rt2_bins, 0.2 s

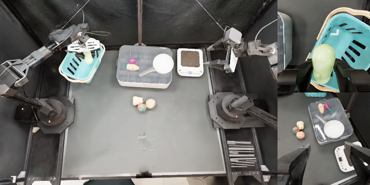R 138 -270 371, 27 74 -62, 95 -32 3, 71. L 257 268 185, 3 0 -100, -9 100 0, 42. Camera -271 22 1069, 35 -1 -94, -3 -100 0

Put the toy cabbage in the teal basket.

0 128 128 128 128 128 128 0 139 136 127 128 130 131 120
